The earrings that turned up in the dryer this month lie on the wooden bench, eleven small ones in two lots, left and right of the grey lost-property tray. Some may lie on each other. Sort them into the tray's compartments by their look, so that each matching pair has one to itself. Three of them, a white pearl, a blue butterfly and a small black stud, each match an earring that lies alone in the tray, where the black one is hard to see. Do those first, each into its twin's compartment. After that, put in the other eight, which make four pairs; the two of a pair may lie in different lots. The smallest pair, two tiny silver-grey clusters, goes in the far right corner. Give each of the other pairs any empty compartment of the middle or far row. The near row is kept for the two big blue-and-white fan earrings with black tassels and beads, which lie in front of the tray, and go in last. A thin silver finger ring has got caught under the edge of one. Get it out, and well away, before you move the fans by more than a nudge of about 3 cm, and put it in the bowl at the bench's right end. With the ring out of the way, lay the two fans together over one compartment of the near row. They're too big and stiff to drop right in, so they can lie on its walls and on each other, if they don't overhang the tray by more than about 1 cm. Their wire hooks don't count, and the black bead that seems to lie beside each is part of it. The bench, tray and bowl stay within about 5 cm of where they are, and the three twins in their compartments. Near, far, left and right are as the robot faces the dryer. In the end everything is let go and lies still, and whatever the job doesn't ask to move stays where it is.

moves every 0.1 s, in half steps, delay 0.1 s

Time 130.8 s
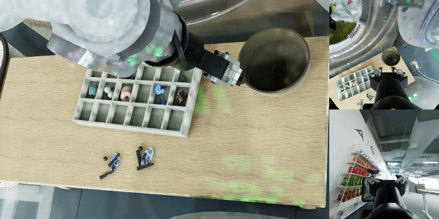C559 R669499178589456512508489401099e541599150 L455655321512598513582498443043e375524312

L435512475494472503500e437528488
L439514474492476501500e435534487
L442518467490474500500
L433518467490472502500
L440516470492476503500e440532480
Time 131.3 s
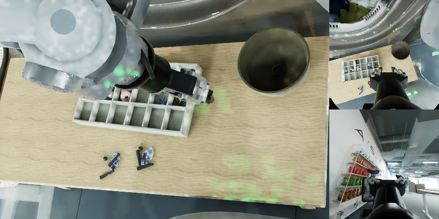C559 R669499178589456512508489401099e541599150 L441658316507599510593497463043e363529309

L438516472492474501500e433538475
L437520466490472500500
L438518468492474501500
L440518472492474503500e437534466
L440518470492474501500e435540462
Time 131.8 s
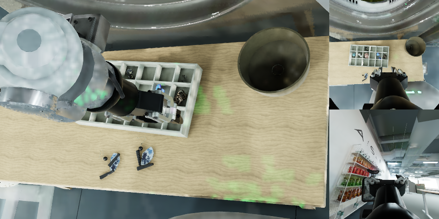C559 R669499178589456512508489401099e541599150 L427662310503600506599498484043e350534304

L446522467492474499500
L464514478494486501500
L471512483496490501500
L473514486496488501500e467532475
L473516484496488501500e465538472
